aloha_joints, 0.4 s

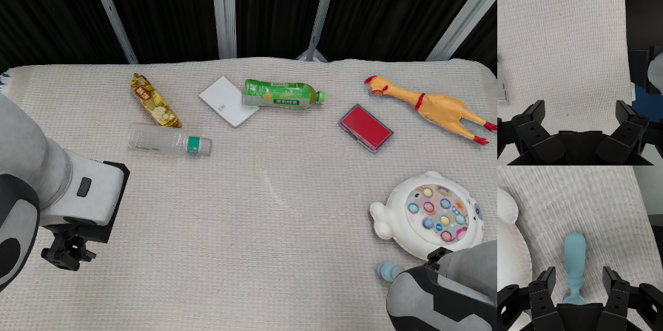R joints -18 0 0 -167 1 167 44, 319 -352 57, 0 0 -100, -96 29 0, 56. L joints -1 -41 -1 -155 0 111 46, 319 241 311, -3 0 -100, -100 4 3, 85. Camera 219 -6 854, 38 5 -92, 12 -99 -1
[-0.017, -0.721, -0.009, -2.697, -0.005, 1.946, 0.798, 1.00, -0.318, -0.006, 0.008, -2.922, 0.012, 2.919, 0.760, 0.66]

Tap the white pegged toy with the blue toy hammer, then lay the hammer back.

[-0.017, -0.721, -0.009, -2.697, -0.005, 1.946, 0.798, 1.00, -0.320, 0.088, 0.002, -2.892, 0.004, 2.979, 0.762, 0.66]
